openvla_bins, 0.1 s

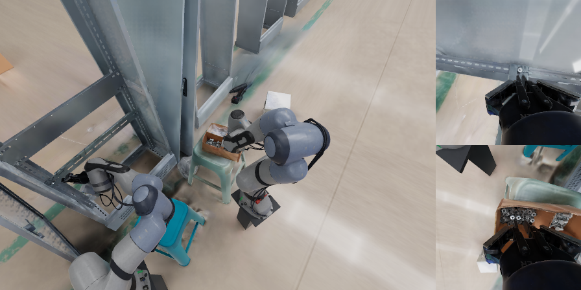R 96 9 1324, 0 47 88, -97 -20 11, 23. L -864 199 1163, -99 14 5, -11 -42 -90, 11. Camera 1208, 0 -54 -84

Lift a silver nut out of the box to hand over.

128 128 128 128 129 128 67 128 128 128 128 128 128 1
